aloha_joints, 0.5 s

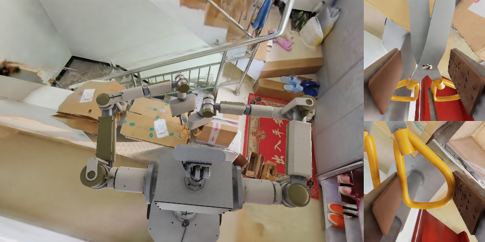R joints 9 84 -95 -77 -84 -124, 363 -12 300, -7 10 -99, 53 -84 -12, 49. L joints -9 80 -81 -115 90 -99, 413 57 310, -26 -14 -95, 47 -88 0, 46. Camera -161 49 1360, 48 2 -88, 9 -100 2
[-0.152, 1.392, -1.410, -2.011, 1.574, -1.727, 0.55, 0.164, 1.459, -1.661, -1.338, -1.474, -2.160, 0.58]

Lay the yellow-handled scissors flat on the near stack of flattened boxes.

[-0.150, 1.392, -1.410, -2.010, 1.572, -1.729, 0.36, 0.164, 1.459, -1.661, -1.338, -1.474, -2.161, 0.07]
